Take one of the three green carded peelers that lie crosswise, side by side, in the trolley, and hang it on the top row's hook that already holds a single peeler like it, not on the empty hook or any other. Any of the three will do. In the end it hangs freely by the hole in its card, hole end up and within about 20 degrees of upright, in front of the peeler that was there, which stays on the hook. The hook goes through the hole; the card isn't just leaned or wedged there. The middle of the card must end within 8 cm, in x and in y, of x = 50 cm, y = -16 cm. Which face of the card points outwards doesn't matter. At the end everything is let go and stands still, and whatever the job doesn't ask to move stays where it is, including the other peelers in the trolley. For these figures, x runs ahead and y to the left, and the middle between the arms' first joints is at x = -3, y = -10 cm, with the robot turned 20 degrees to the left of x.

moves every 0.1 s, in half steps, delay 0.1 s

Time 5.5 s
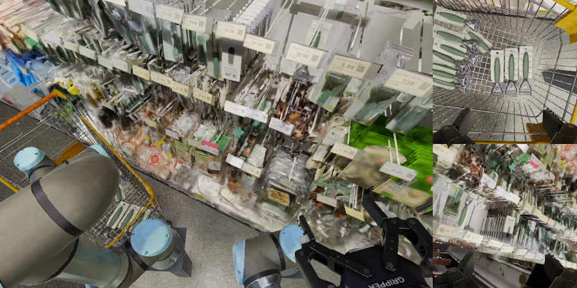C556 R542581278486533594405523478088 L357735339500600500592500462088

L461594545
L460618549
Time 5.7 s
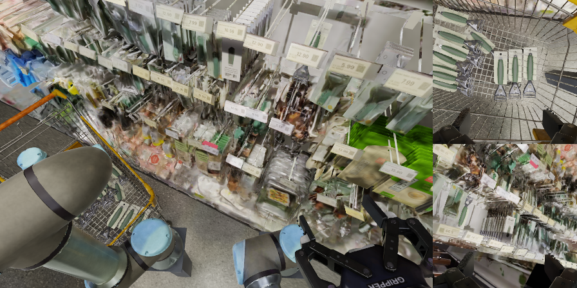C556 R542581278486533594405523478088 L354741343500600501593500462088

L462640549
L465658543
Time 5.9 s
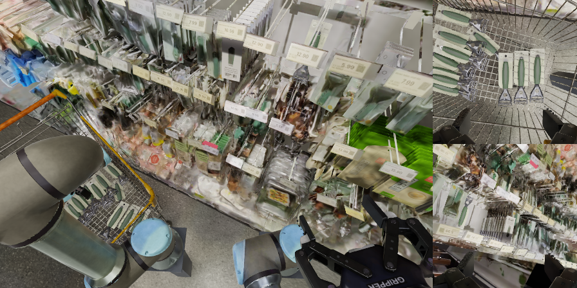C556 R542581278486533594405523478088 L350753347500600501593500462088

L473672536
L484682525
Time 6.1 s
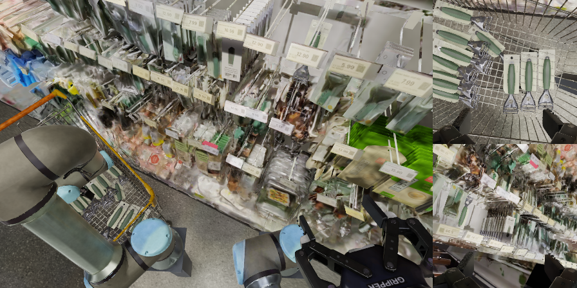C556 R542581278486533594405523478088 L347767351500600501593500462088

L495688512
L506686500
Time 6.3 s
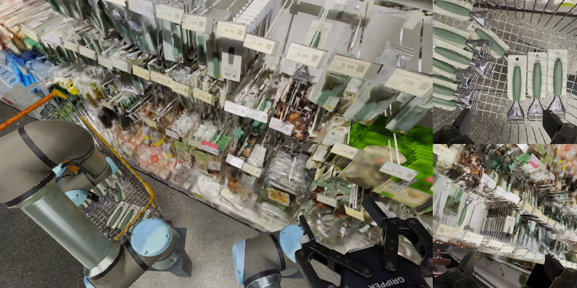C556 R542581278486533594405523478088 L345784353500600501593500462088

L517678487
L525664480
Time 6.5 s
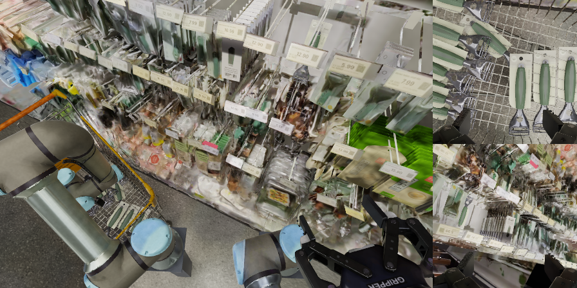C556 R542581278486533594405523478088 L346801353500600501593500462088

L530644474
L530618474
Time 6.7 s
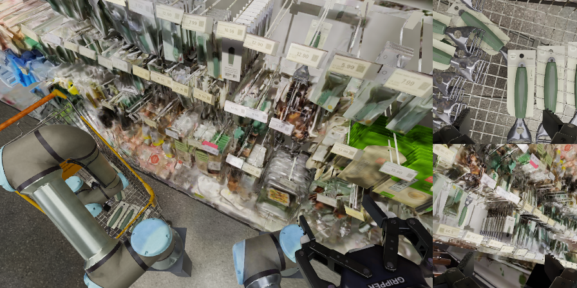C556 R542581278486533594405523478088 L348815351500600501593500462088

L526586476
L517552483
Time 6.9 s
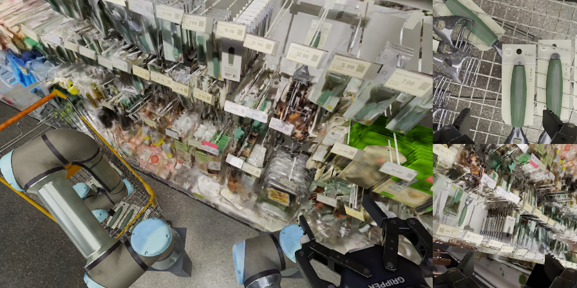C556 R542581278486533594405523478088 L351826349500600500593500462088

L507524491
L504508498
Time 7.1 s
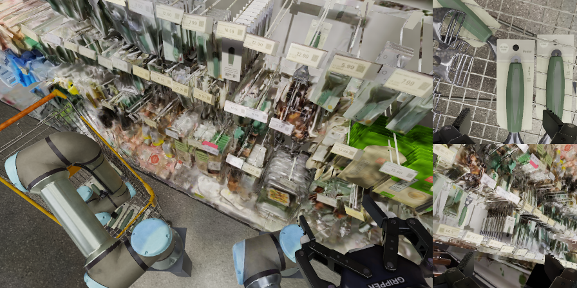C556 R542581278486533594405523478088 L352830348500600500593500462088

hold
hold
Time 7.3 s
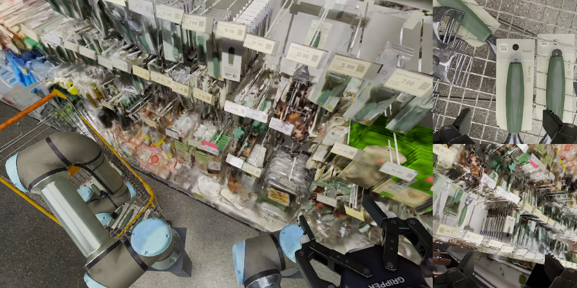C556 R542581278486533594405523478088 L352830348500600500593500462088

hold
L510510493500500498461
L515518489502500496461
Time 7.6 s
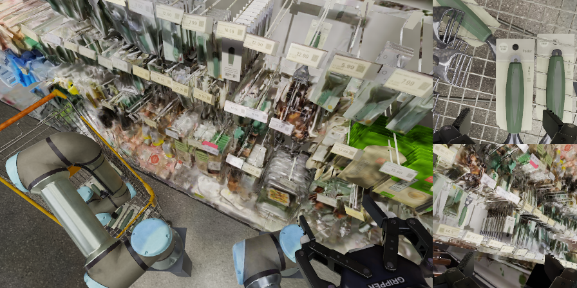C556 R542581278486533594405523478088 L352830347500600500592500462087

L519524485504500494461
L515522487506500494477
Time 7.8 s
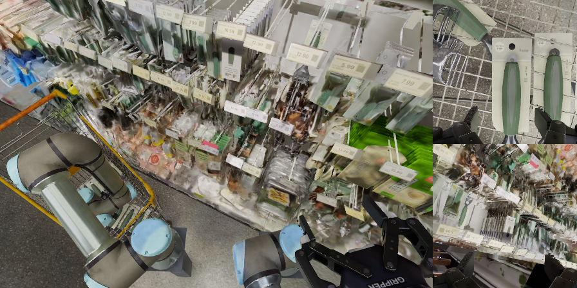C556 R542581278486533594405523478088 L354832346502600501592499462064

L510524493504500496492
L504528498
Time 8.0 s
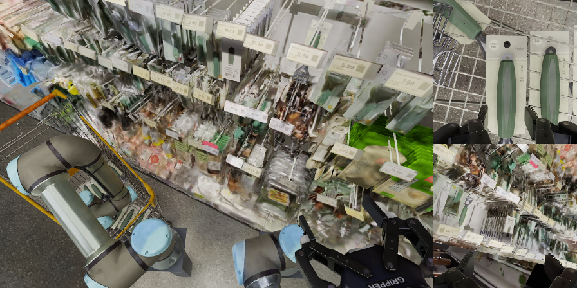C556 R542581278486533594405523478088 L355834345504600503592498462048

L502526500
L502524500
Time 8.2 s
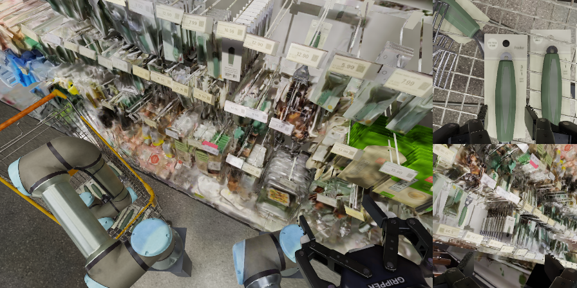C556 R542581278486533594405523478088 L355837345504600503592497462048

L502522500
L500520500
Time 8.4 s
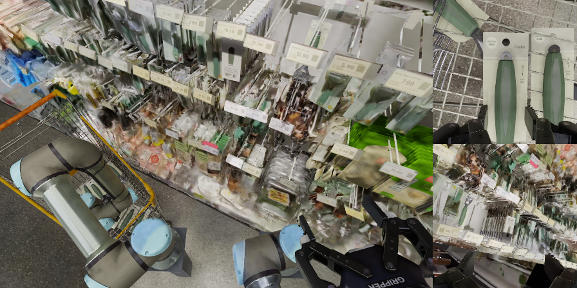C556 R542581278486533594405523478088 L355839345504600503592497462048

L500514500
L500506500500500500460
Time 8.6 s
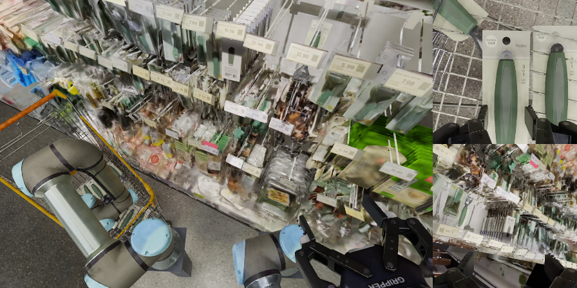C556 R542581278486533594405523478088 L355841345504600503592497462048

L500502500500500500460
L500500500500500500460
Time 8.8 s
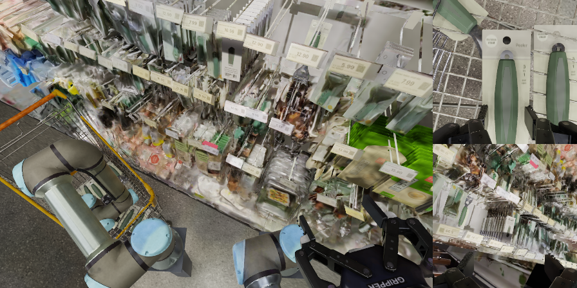C556 R542581278486533594405523478088 L355841345504600503592497462040

L500500500500500500468
L500500500500500500475
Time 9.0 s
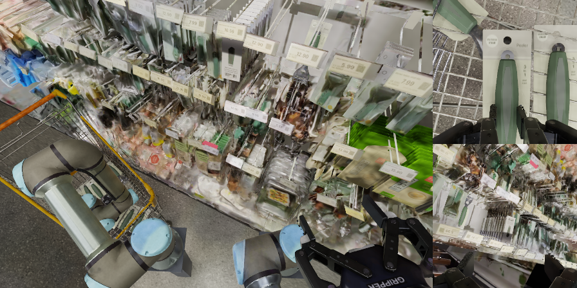C556 R542581278486533594405523478088 L355841345504600503592497462026

L500500500500500500475
L500500500500500500475
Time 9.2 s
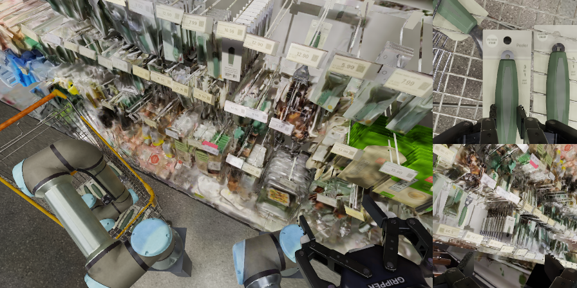C556 R542581278486533594405523478088 L355841345504600503592497462026

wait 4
L500488500
L500476500
L500466502
L498466502
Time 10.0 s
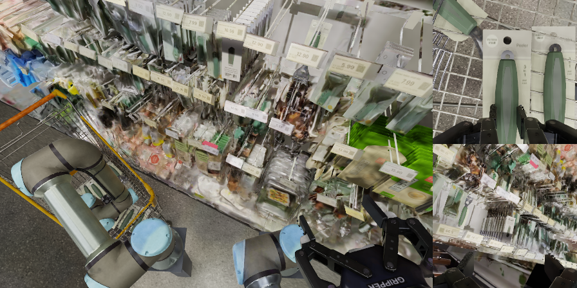C556 R542581278486533594405523478088 L356839345504600503592497462026

L498466502
L498464502
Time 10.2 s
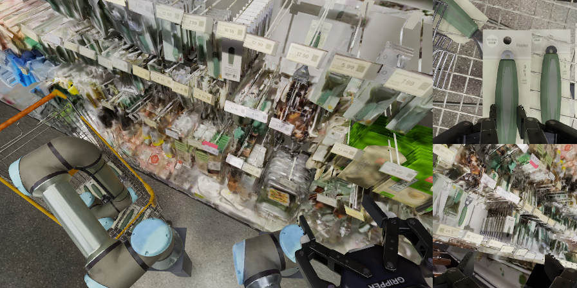C556 R542581278486533594405523478088 L356836345504600503592497462026

L498464500
L500476500
